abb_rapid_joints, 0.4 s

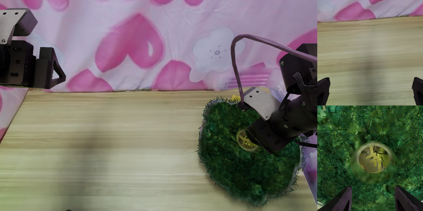R joints 4 76 60 -63 0 -36, 254 -215 162, 19 1 -98, 62 -78 11, 46. L joints 12 74 92 -80 6 10, 270 272 324, 47 -1 -88, 1 -100 1, 90. Camera 55 5 578, 54 8 -84, 9 -100 -4
T_ROB_R: MoveAbsJ [3.6,76.1,60.4,-63.3,0.1,-35.6], vmax, fine, tool0;
T_ROB_R: g_MoveTo 46.2;
T_ROB_L: MoveAbsJ [12.4,74.1,91.6,-80.4,6.2,10.5], vmax, fine, tool0;
T_ROB_L: g_MoveTo 89.6;

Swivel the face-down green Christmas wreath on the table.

T_ROB_R: MoveAbsJ [4.8,77.9,57.4,-60.9,0.9,-40.1], vmax, fine, tool0;
T_ROB_R: g_MoveTo 45.7;
